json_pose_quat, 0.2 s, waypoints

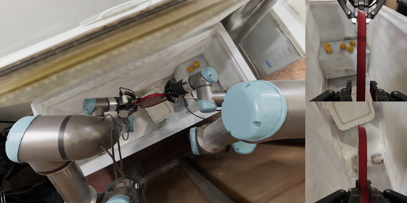R 356 -126 621, 18 62 -77, -96 29 1, 12. L 395 8 575, -20 -74 -64, -96 27 -1, 37. Camera 201 27 1551, 16 -9 -98, -48 -88 0
{"right": {"position": [0.356, -0.126, 0.621], "rotation": [0.273, -0.557, 0.757, 0.206], "gripper": 0.012}, "left": {"position": [0.395, 0.008, 0.575], "rotation": [0.336, 0.546, -0.723, 0.257], "gripper": 0.037}}

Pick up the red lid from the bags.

{"right": {"rotation": [0.273, -0.556, 0.758, 0.203], "gripper": 0.001}, "left": {"position": [0.405, 0.026, 0.585], "rotation": [0.334, 0.546, -0.724, 0.258]}}
